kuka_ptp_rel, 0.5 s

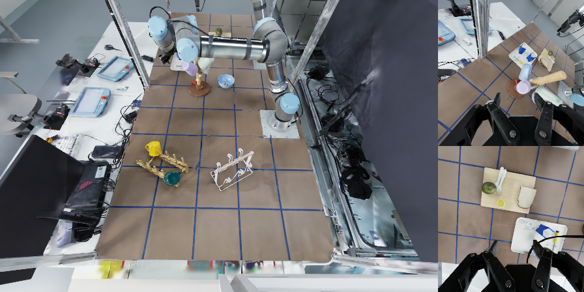R joints 60 -68 66 -88 -90 140, 633 -583 305, -1 1 -100, -17 99 1, 83. L joints -79 -116 -55 -105 54 61, 701 210 394, 3 -59 -81, -74 -55 38, 80. Camera 447 1137 1015, -2 -49 -87, -100 -1 3

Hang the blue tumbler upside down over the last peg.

R: GRIP(83.7)
L: PTP_REL {A1 2.03, A2 0.72, A3 -0.03, A4 -0.89, A5 -0.07, A6 0.72}
L: GRIP(80.4)
